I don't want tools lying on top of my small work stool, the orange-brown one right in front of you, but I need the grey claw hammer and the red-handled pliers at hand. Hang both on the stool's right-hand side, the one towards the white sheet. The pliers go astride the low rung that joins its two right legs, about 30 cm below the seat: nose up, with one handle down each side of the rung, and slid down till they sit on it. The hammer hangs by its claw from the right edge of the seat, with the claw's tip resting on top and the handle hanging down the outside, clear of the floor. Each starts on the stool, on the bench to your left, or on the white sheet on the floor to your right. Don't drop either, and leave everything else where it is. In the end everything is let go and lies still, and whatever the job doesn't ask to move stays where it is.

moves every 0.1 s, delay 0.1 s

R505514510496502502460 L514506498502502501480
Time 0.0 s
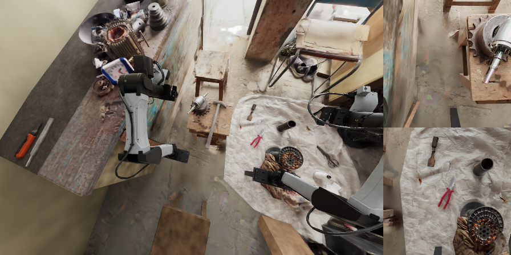C572 R629626293512588547597499477098 L458628335514589544597497475098

R510528519492504504460 L528512497504505502480
R516549530486506506477 L548519494510508503490
R520562538483508507500 L558519495516508502500
R519568538484509506500 L562519497521507500500
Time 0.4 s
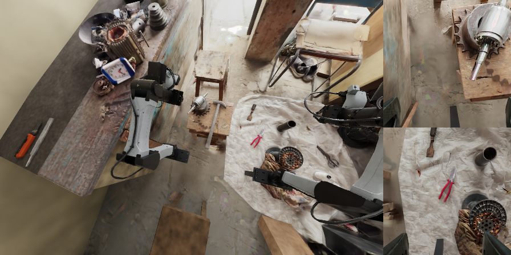C572 R632636298509593536597501474057 L470635331516590542593500464079

R517568537485509505500 L561517502524505497500
R514568532486509503500 L562517506527503495500
R512569530487509502500 L564516507529502493500
R509573526487509502500 L566512507531502491500
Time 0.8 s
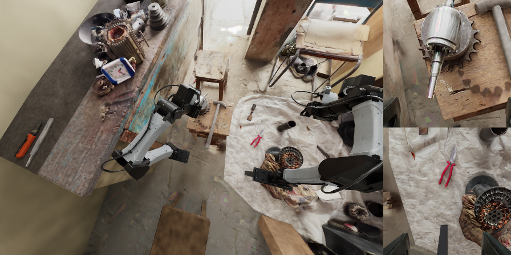C572 R637662310503599514594502466056 L493650323523582553585510448079

R507575523487509501500 L568507508532502490500
R505576521489508500500 L569502504532501487500
R503577519489508500500 L571501499530501486500
R501577519491508499500 L568501488528501484500
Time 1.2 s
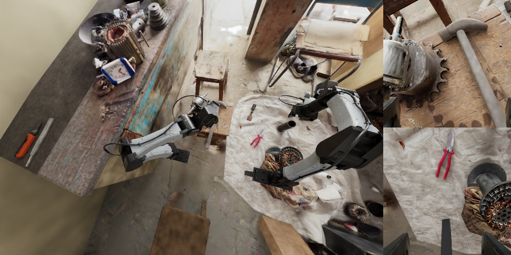C572 R638687316500600499592499460056 L515661318533566568578522441079

R499577520493507498500 L564499480527501482500
R498577521496507497500 L555497473524500481500
R497576521498506497500 L547495469521500480500
R499578519500507497500 L533490476517498481500
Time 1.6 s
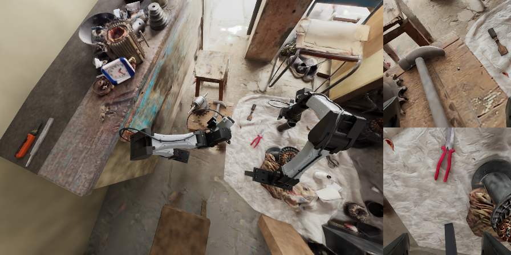C572 R637713322501600492590496456056 L534668306545547575573529438079

R501579518501507496500 L522488483513496482500
R504579516503507496500 L511485495509495486500
R506579516504507495500 L504485502505494489500
R510577515506507494500 L500488504503495493500
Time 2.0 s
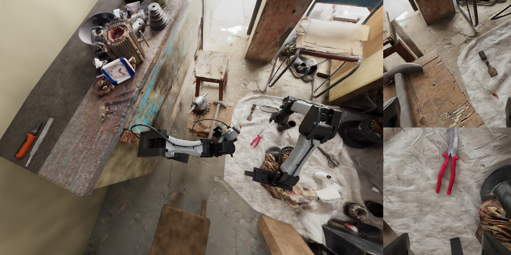C572 R637739323501599490587494451056 L540668300550535579576526440079

R513577514508508493500 L499492504502496495500
R516576510510508493500 L499494503502497496500
R519577507511509493500 L500494503502497497500
R521577503511509493500 L500496502501498498500
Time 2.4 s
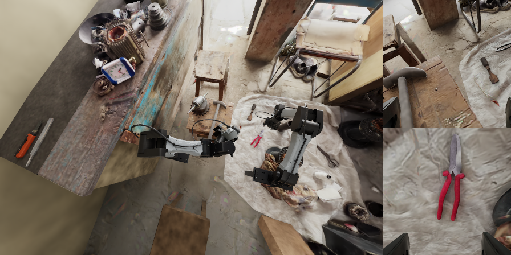C572 R638762324505600494584493447056 L540666301550533580578525442079

R525577500512510492500 L499499502
R524573497511509492500 L500500501
R521570495510508493500
R517554499508506494500
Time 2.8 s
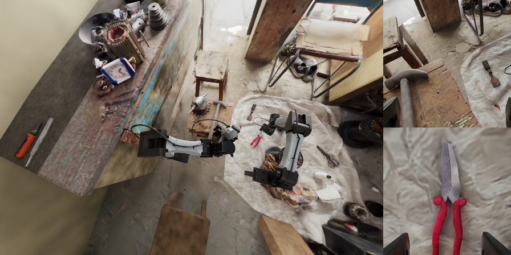C572 R643790319510599502579493439056 L539665301549531581579524443079

R515540502507505495500
R512520505505504496500
R509508505503503497500
R507503502501503498500
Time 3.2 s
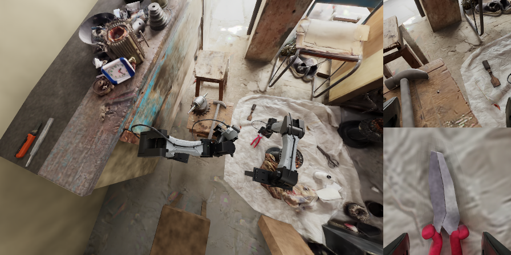C572 R645799320513599507578494438056 L539665301549531581579524443079

R505504498
R504504496
R503504495
R502505494
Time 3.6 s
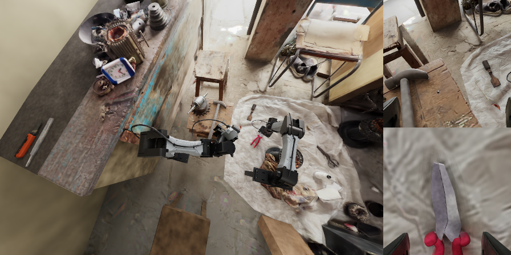C572 R646799321514599508577494437056 L539665301549531581579524443079

R501505494
R500504495
R500501498
hold
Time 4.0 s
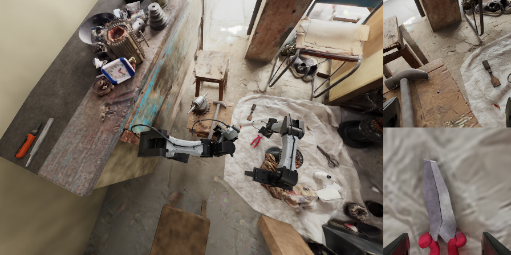C572 R646800320515599507576493435056 L539665301549531581579524443079

hold
hold
hold
hold
hold
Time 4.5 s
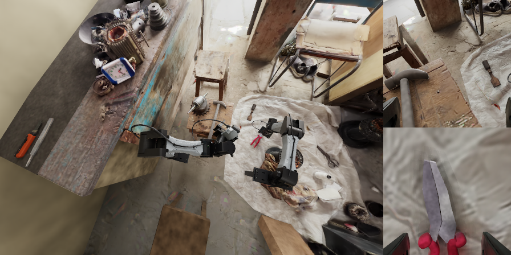C572 R646800320514599507576493435056 L539665301549531581579524443079

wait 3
R500502502
R500505504
R500508504
R498511501
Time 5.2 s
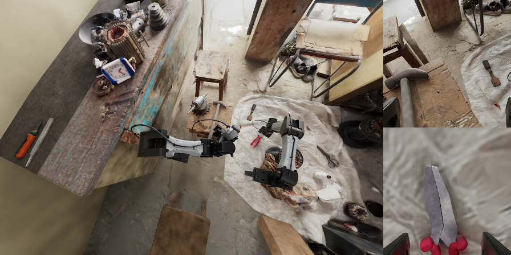C572 R647800322515599508576493435056 L539666301549531581579524443079

R495513497
R494512496
R495512497
R496511497
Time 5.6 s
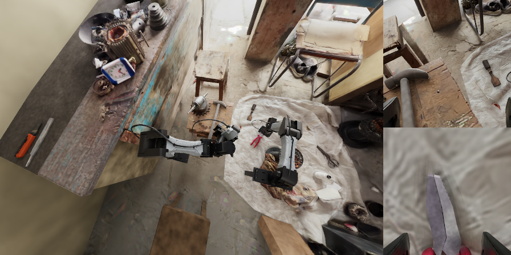C572 R647803322515599507576493435056 L539666301549532581579524443079

R497512498
R497512497
R497513497
R497512496
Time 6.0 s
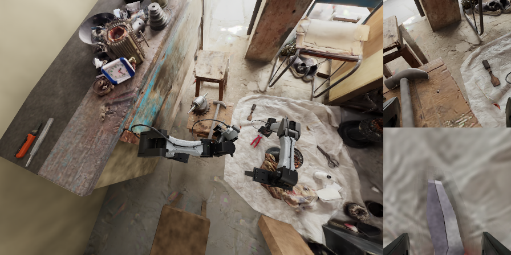C572 R648806323515599508576494435056 L539666301549532581579524443079

R497510496
R497510496
R498511497
R498512497
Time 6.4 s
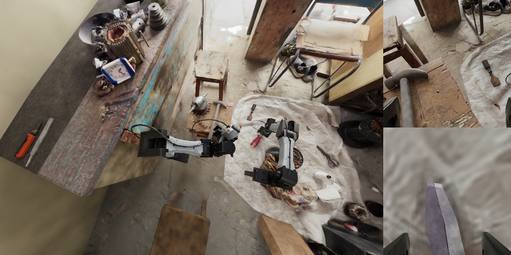C572 R648808323515599508576494435056 L539666301549532581579524443079

R498510496
R498509494
R498509495
R497512495
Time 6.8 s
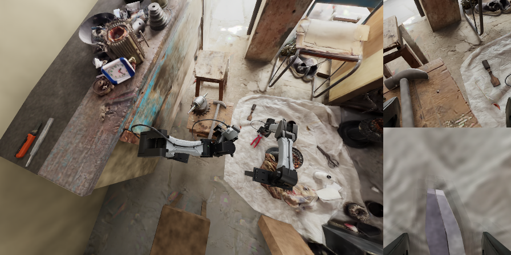C572 R648810324515599507576493435056 L539666301549532581579524443079

R500500500
hold
hold
hold
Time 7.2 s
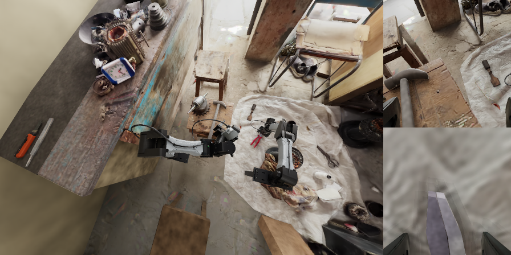C572 R648810324514599506576493435056 L539666301549532581579524443079

R499503498500500500460
R499505498500500500460
R500505498500500500464
R498505499500500501475
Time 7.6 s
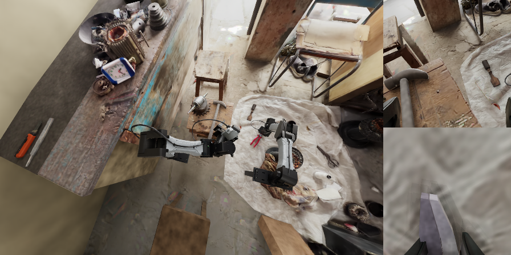C572 R648810324515599506576492435025 L539666301549531581579524443079

R498505500500500501476
R497505500501500501476
R497505500
R498505500
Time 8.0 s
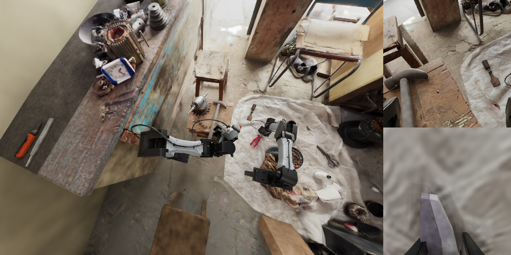C572 R648810324515599505576492435025 L539666301549531581579524443079

R498505499
R498504500
R496489502
R493473505
R484449510501500499490
R478425522
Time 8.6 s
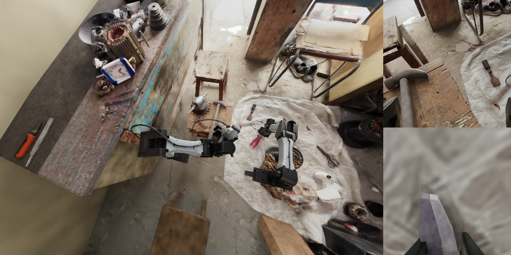C572 R645809317513599502575492434025 L539666301549531581579524443079

R476404541506499495490
R476394555510499493490
R473395549511500492490
R469403532509502494490
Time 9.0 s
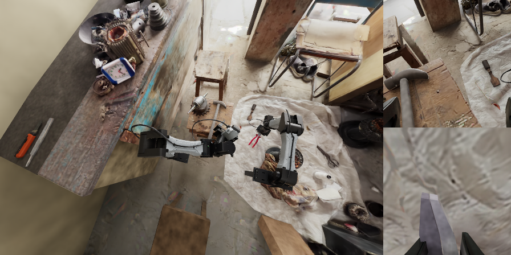C572 R635783325515599505577492436025 L539666301549531581579524443079

R464411514505502495490
R462415506504502496490
R461414506504502497490
R462410509505502498490
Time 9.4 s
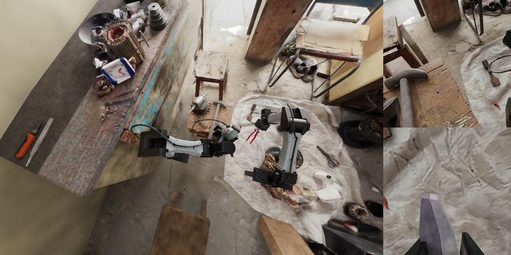C572 R622761327518598509577492436025 L539666301549531581579524443079

R462407511507502499490
R462407509507502499490
R462408505506502500490
R461411501505502501490
